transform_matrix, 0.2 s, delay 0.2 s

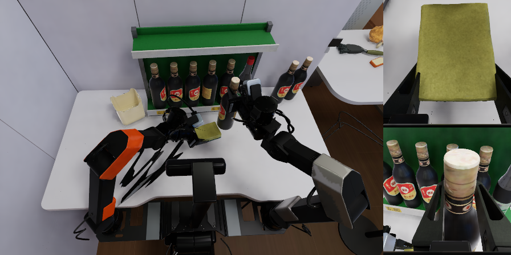R 351 -139 326, 96 27 -9, 27 -96 -1, 28. L 313 -55 86, 27 -80 -54, -95 -32 -1, 64. Camera -131 23 838, 54 -3 -84, -2 -100 2
right matrix: 0.088 0.270 0.959 0.351 0.012 -0.963 0.270 -0.139 0.996 -0.012 -0.088 0.326; gripper: 0.028
left matrix: 0.167 -0.948 0.271 0.313 -0.516 -0.319 -0.795 -0.055 0.840 -0.007 -0.542 0.086; gripper: 0.064

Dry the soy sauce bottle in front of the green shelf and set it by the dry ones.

right matrix: 0.007 0.240 0.971 0.360 -0.048 -0.970 0.240 -0.191 0.999 -0.049 0.005 0.359; gripper: 0.000
left matrix: 0.168 -0.948 0.271 0.313 -0.516 -0.319 -0.795 -0.055 0.840 -0.006 -0.543 0.086; gripper: 0.023
